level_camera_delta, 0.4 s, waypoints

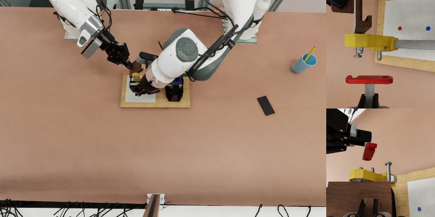R -149 677 432, 64 61 -46, -69 73 1, 13. L -105 694 305, -48 87 4, 88 48 6, 12. Camera 936, 0 95 32, 100 0 0

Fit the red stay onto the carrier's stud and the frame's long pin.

R501498500499500501487 L489506506500499500488
